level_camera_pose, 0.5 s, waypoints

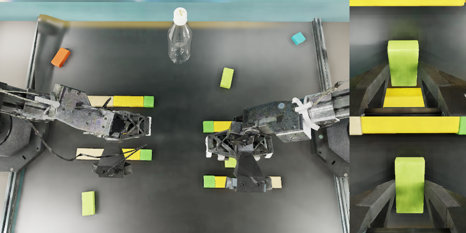R 144 684 80, -1 98 -21, -100 -1 2, 27. L -139 685 165, 1 98 21, -100 0 3, 27. Camera 704, -1 96 27, 100 1 0
R536671270499598479400499502027 L465671291501598521400500503027

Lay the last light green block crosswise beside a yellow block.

R536666272499598480400500502043 L464666289501598519400500503044
